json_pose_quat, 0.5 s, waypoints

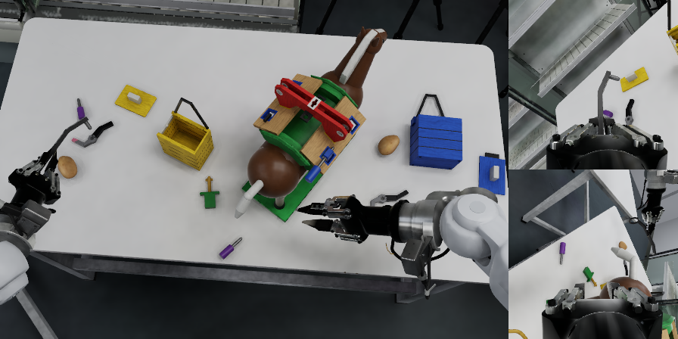R 435 -127 172, 17 83 -54, 46 41 79, 32. L 552 375 158, 88 2 -47, -31 -72 -62, 8. Camera 184 -41 1081, 35 1 -94, 4 -100 0
{"right": {"position": [0.435, -0.127, 0.172], "rotation": [0.040, -0.249, -0.840, -0.480], "gripper": 0.032}, "left": {"position": [0.552, 0.375, 0.158], "rotation": [0.200, -0.797, 0.316, -0.475], "gripper": 0.008}}

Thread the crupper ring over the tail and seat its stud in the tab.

{"right": {"position": [0.417, -0.092, 0.187], "rotation": [-0.021, -0.084, -0.897, -0.433], "gripper": 0.033}, "left": {"position": [0.518, 0.317, 0.166], "rotation": [0.248, -0.685, 0.440, -0.525], "gripper": 0.000}}
